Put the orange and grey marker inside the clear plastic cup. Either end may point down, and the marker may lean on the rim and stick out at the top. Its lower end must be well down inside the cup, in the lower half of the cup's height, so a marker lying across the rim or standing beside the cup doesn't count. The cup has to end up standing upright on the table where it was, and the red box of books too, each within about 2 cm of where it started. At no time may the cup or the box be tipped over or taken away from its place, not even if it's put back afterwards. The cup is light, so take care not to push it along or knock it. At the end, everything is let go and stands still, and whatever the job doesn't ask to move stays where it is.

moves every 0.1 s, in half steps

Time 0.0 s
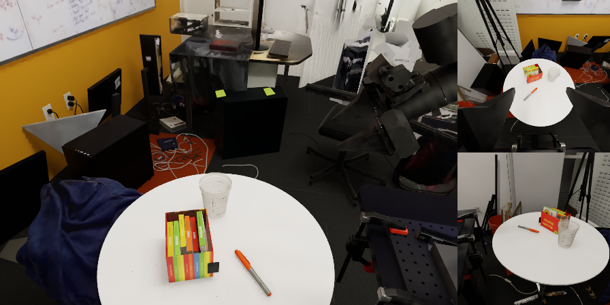C535 R551561365424563516519497598087

R492518496499500498460
R484534492495500496460
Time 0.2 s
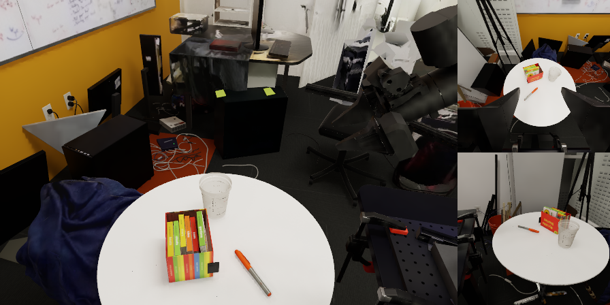C535 R550563364425564515518498598060

R467572481489506491467
R454600474484510487489
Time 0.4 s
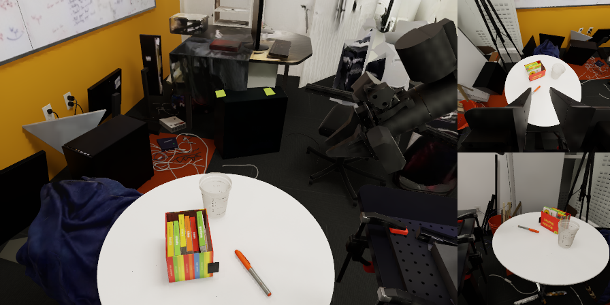C535 R547571362427567514520502598035

R448624468478518479506
R449628470475526476500
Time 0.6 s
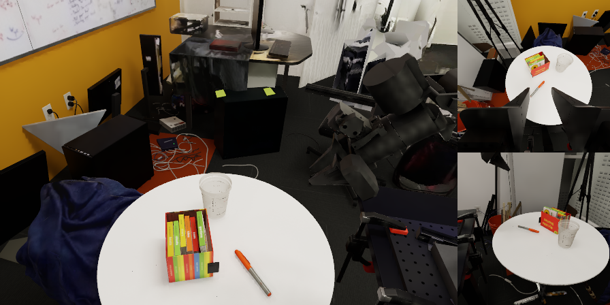C535 R542585359434574513527507596036

R452632470473536472500
R456634472476542470500
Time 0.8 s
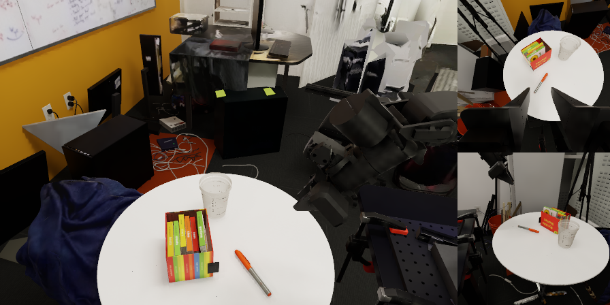C535 R537599356444582514541512590035

R459636477481548469500
R462636478486554470500
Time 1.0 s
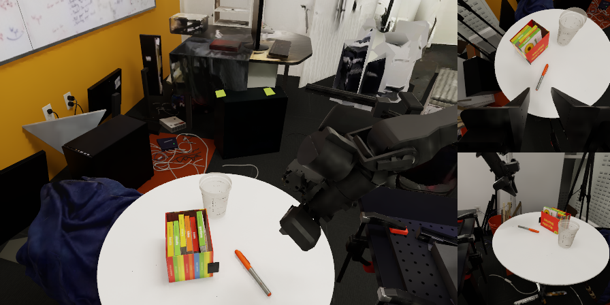C535 R534613354456588518557512581035

R469636480492554474500
R474634487497552478500
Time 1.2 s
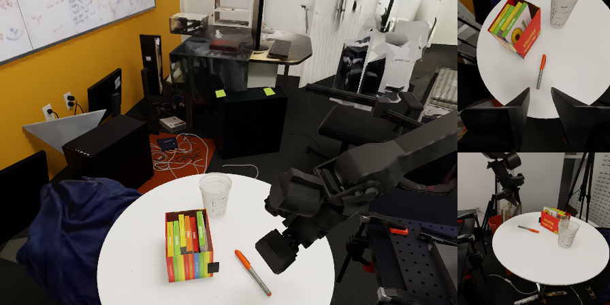C535 R531627352469592523573507568035

R483616493500540483500
R489596495502530489500
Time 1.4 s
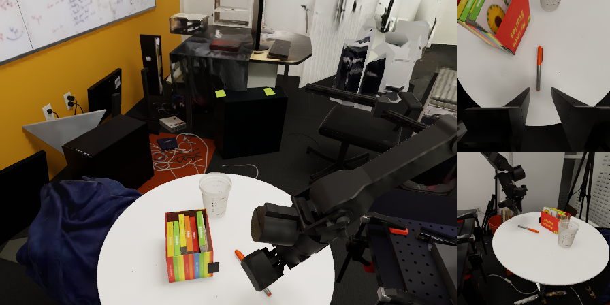C535 R531639352478594527581502558035

R493562497502514496500
R494540499
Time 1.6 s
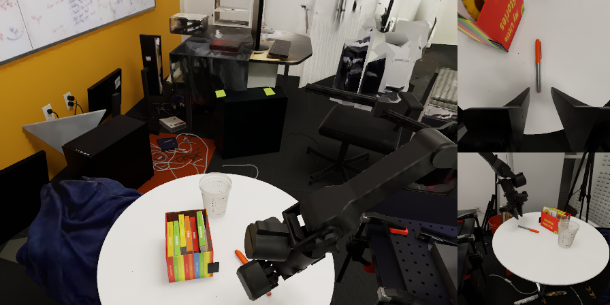C535 R530645351480594529584501555035

R496518498
R498506501
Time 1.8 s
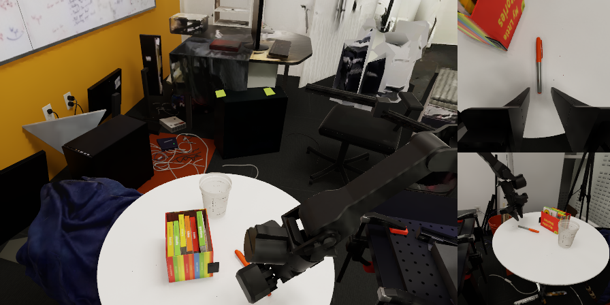C535 R530646351480594529584501555035

hold
hold
R498510501
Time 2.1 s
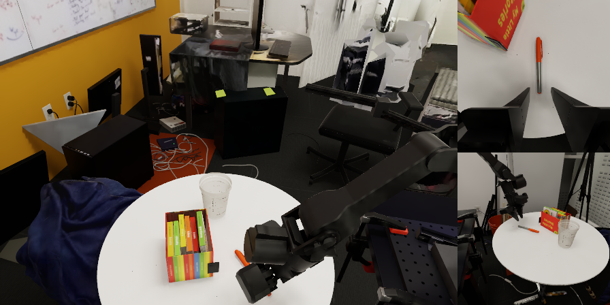C535 R530647351480594529584501555035

R498522501
R500540503500498497500
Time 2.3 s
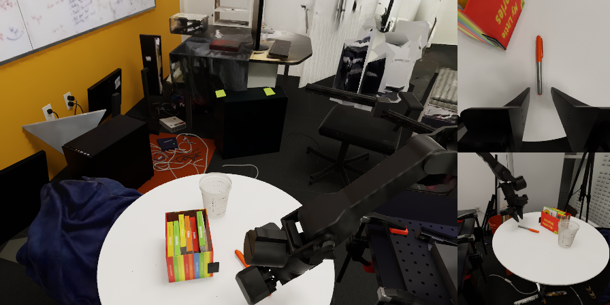C535 R530649352480594529583501555035

R501552504
R498548501
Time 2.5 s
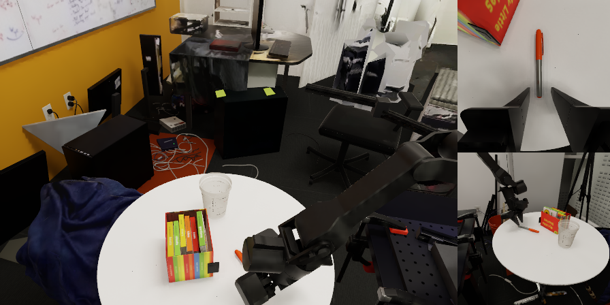C535 R530654352481594529583500556035

R498540501
R500524500
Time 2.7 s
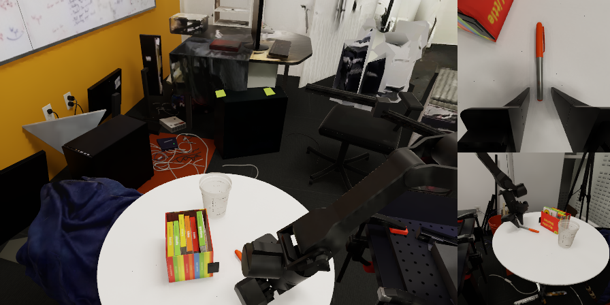C535 R530658352481594529583500556035

R501516502
R500506500
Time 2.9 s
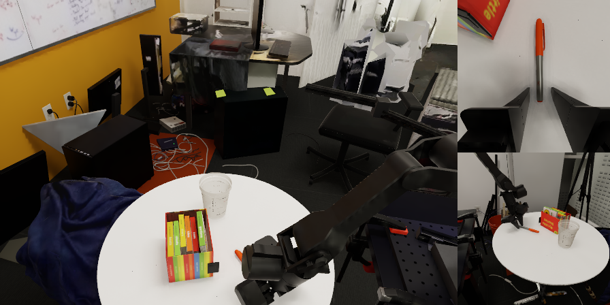C535 R530659352480594529583500556036

hold
hold
hold
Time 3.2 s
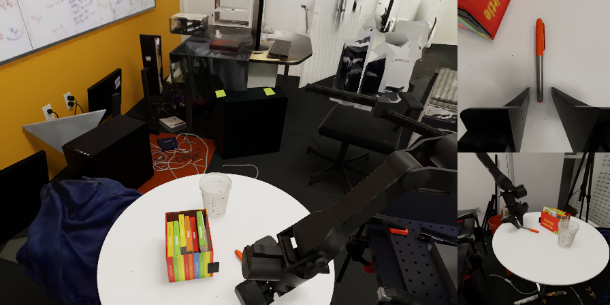C535 R530659352480594529583500556036

R500502500500500500464
R500502500500500500464
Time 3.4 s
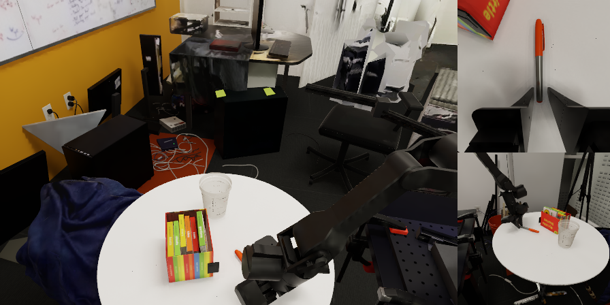C535 R530659352481594529583500555015

R496488498500498503479
R494484495501498504492
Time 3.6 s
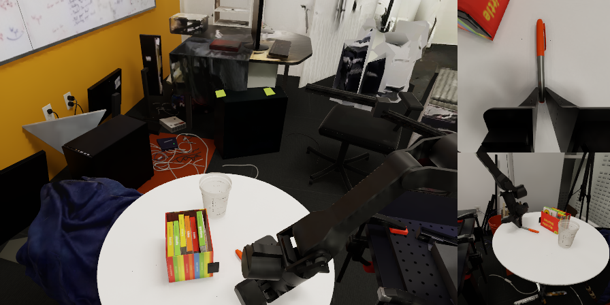C535 R530659352481594529583500555008

R499492496500498500492
R496494498500500500492
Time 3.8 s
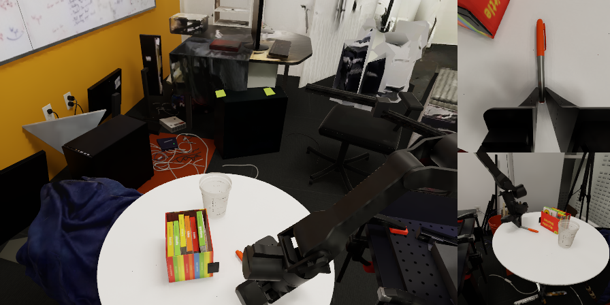C535 R530659352481594529583500556008

R497480500
R497466500
